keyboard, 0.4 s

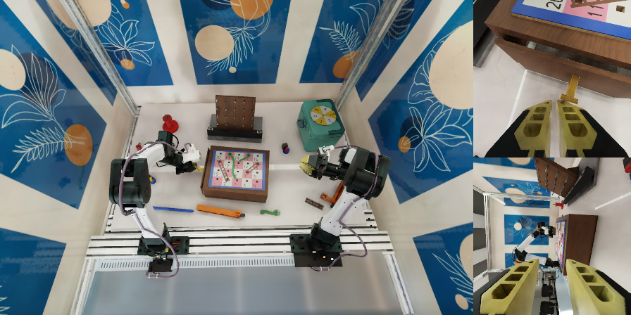R 264 820 442, -94 8 34, 9 100 3, 36. L -198 915 479, 61 78 13, 22 -1 -98, 5. Camera 973, -1 87 50, 100 1 0

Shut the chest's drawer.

L> d13 s2 x1
